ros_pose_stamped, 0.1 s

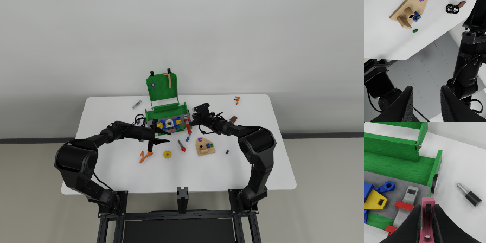R 417 -94 111, 64 41 -65, 48 -88 -8, 11. L 251 50 196, 3 -91 -42, 83 -21 52, 25. Camera -126 -9 991, 50 -1 -87, -2 -100 1
right_pose: {position: {x: 0.4165, y: -0.0941, z: 0.1106}, orientation: {x: -0.884, y: -0.209, z: -0.395, w: 0.137}}
right_gripper: {position: 0.0110}
left_pose: {position: {x: 0.2509, y: 0.0501, z: 0.1957}, orientation: {x: 0.741, y: 0.402, z: -0.242, w: 0.480}}
left_gripper: {position: 0.0246}

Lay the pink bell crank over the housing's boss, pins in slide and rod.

right_pose: {position: {x: 0.3748, y: -0.0586, z: 0.1431}, orientation: {x: -0.856, y: -0.156, z: -0.403, w: 0.284}}
right_gripper: {position: 0.0000}
left_pose: {position: {x: 0.2471, y: 0.0483, z: 0.1919}, orientation: {x: 0.739, y: 0.405, z: -0.250, w: 0.477}}
left_gripper: {position: 0.0242}
